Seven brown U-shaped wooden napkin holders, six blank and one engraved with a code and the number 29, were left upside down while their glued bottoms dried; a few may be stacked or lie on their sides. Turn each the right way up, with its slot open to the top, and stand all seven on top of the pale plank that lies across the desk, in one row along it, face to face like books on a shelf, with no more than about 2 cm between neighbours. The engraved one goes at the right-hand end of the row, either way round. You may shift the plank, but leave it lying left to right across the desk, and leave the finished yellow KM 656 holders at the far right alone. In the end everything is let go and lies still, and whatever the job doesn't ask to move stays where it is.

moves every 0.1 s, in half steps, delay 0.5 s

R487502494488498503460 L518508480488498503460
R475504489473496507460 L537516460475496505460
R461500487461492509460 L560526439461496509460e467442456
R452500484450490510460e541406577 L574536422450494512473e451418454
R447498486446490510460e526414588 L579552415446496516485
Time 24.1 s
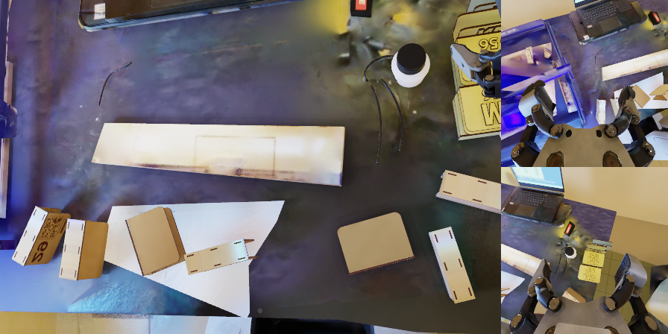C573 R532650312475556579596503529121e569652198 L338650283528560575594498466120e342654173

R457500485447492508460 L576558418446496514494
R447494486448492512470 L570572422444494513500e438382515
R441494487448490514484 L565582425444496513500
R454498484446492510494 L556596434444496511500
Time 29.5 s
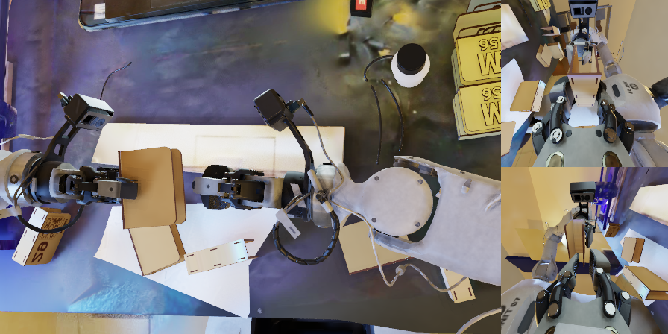C573 R437663271401499511500600507018e567631236 L423658270599501489500400492037e329603231

R498500500500500500482
R500500500500500500492
hold
hold
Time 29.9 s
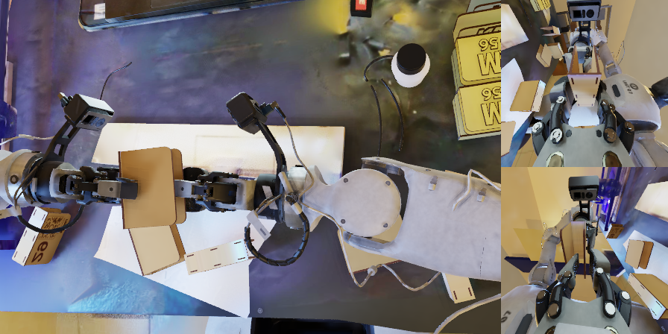C573 R430662271401499511500600507018e562633240 L423658270599501489500400492037e329603231

hold
R502500500 L498500500500500500518
L498500500500500500518
R522500499498500496498 L475500503500500500516e498492496
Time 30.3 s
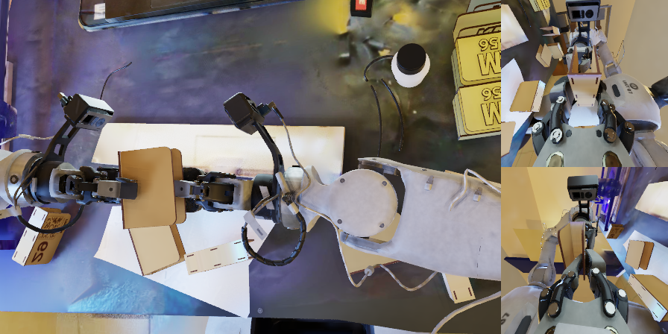C573 R429663271401499511500600507003e562634241 L423658270599501489500400492037e329603231

R541502497499500494498 L453498504e493492487
R543512509498504470498e536472468 L439512501491498525500
R538526519496508447498e531460477 L434524492482496548500
R522516533499508443498 L449528476481496554540
R508522537499508441498 L466536466481496554540
R496522538501506444498 L481542457479496554535
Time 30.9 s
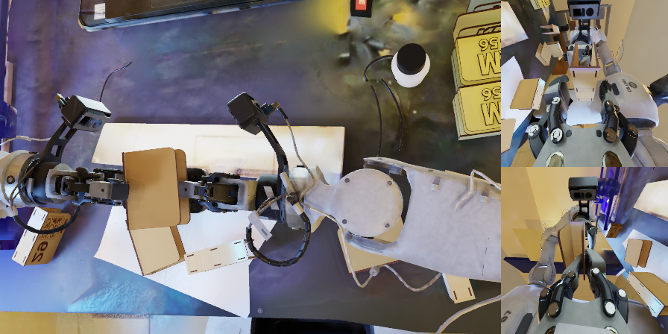C573 R432663270401501511501600506003e563632240 L420658269599501489500400493054e328601229

R490524535499504443498 L489546456479498554516
R488528537499506443498 L497548455479498554506
R485528539499506443498e410480576 L499550458479498554500
R484532534499506441498e393478574 L501554456477500554500
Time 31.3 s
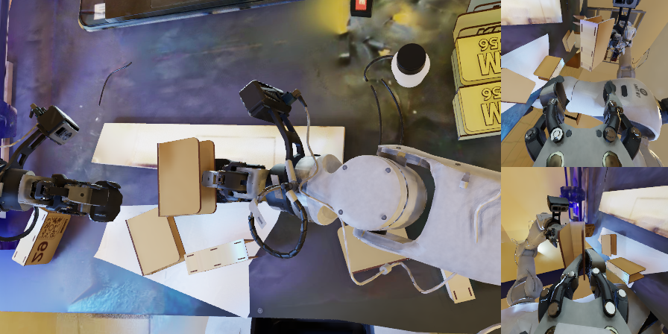C573 R439670275409539516539592501003e567625238 L408666266593534488535407508077e323596219

R482534534499506441498 L501558456477500556500
R482538530497506441498 L503562456477502556500
R490542533499506437498e316348537 L505564458475502555500
R502538534503504440498e312364504 L506562468478502552500
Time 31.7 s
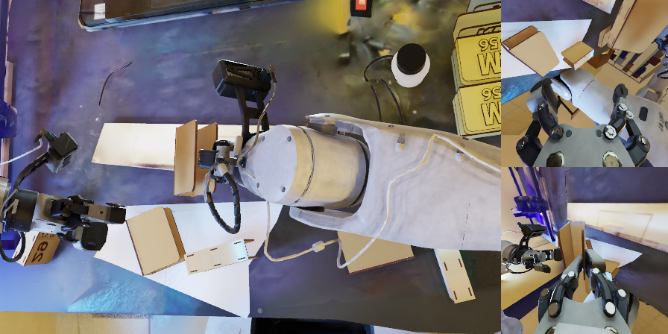C573 R439678282435574518575566496003e554618252 L405679257572567483569432524102e323592215

R508536531504504446498 L504558480480502546500
R508536521504504468498 L505546491489502527500
R504534515505502489498e443484485 L504538498495502509500
R507522507e475486491 L502520500
